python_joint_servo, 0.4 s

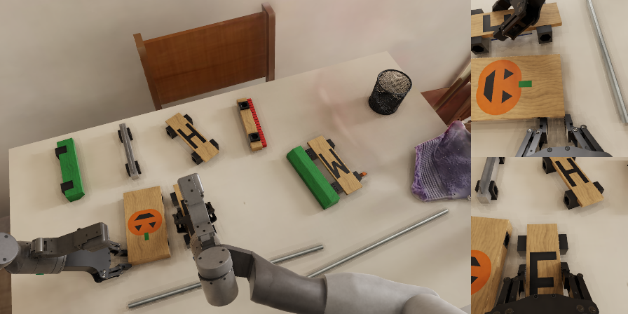R joints 23 12 -61 -95 61 23 -68, 477 3 35, 80 2 -61, 3 -100 0, 46. L joints -77 52 112 -74 -48 -11 -54, 416 171 17, -6 -70 -71, -100 9 0, 23. Camera 121 20 811, 50 -18 -85, -33 -94 0
right.servo_j([0.394, 0.210, -1.068, -1.653, 1.067, 0.393, -1.193])
right.gripper.move(0.046)
left.servo_j([-1.336, 0.914, 1.960, -1.294, -0.829, -0.197, -0.941])
left.gripper.move(0.023)

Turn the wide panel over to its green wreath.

right.servo_j([0.352, 0.188, -1.029, -1.634, 1.010, 0.410, -1.153])
right.gripper.move(0.000)
left.gripper.move(0.000)
